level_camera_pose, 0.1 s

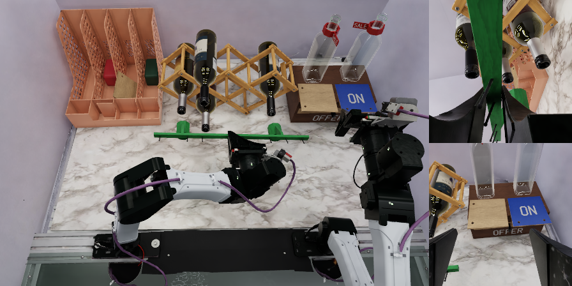R 369 601 424, 9 0 100, 100 0 -9, 83. L 58 760 450, -7 15 99, -7 99 -15, 16. Camera 941, 0 87 49, 100 0 0
R592650356509500600600500491083 L514690363493515599493599485016

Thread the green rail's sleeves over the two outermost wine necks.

R592650356509500600600500491084 L513690362491514599488598485000
